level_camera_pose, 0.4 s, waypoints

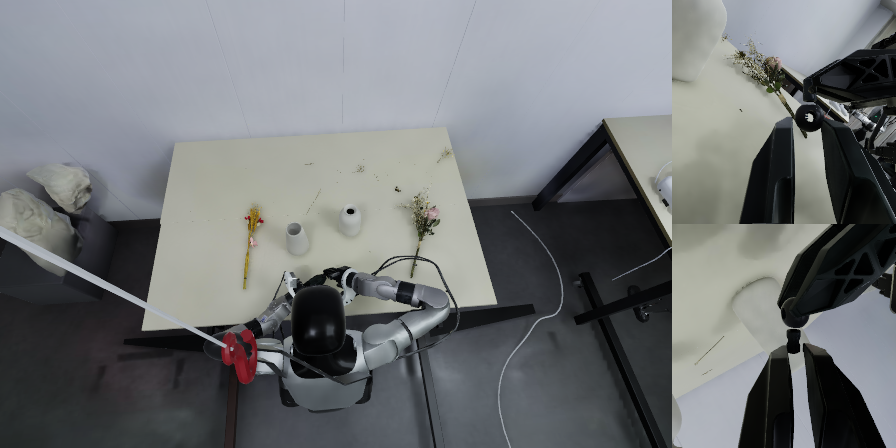R -31 1032 369, -71 56 44, -71 -55 -44, 6. L -47 1056 354, 81 -16 57, 38 -60 -71, 14. Camera 1160, 0 89 46, 100 0 0
R492758342429556544429445456006 L488764338581484557538440429014

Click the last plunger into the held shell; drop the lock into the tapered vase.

R492759342430556544429445456000 L488764338581484557538440429000
